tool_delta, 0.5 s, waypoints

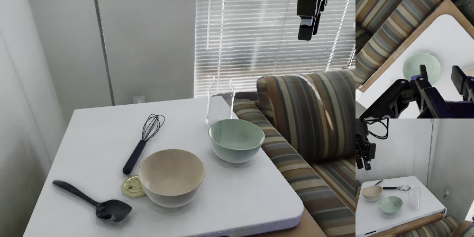R 235 91 457, 7 100 2, -60 6 -79, 40. Camera 447, -1 51 86, 100 2 0

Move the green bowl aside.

R399561676516494491501
